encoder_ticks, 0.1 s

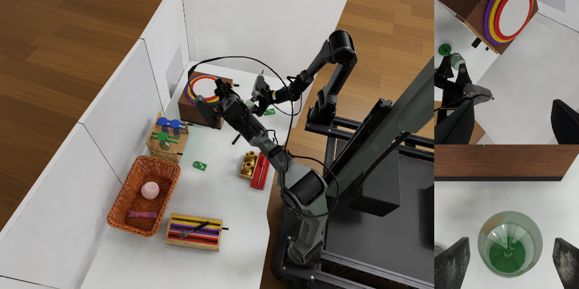R joints 13 92 -14 23 -28 -11, 302 -279 70, 69 0 -72, 0 -100 0, 66. L joints -36 102 -105 -30 55 -75, 358 -49 362, 28 -74 -62, 64 -34 69, 64. Camera 206 568 1107, 15 -50 -85, -96 -29 0
2191,3090,1887,2308,1730,1927,66,1638,3211,853,1708,2675,1193,64

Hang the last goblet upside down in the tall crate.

2189,3087,1881,2304,1726,1931,66,1638,3211,853,1708,2675,1193,64
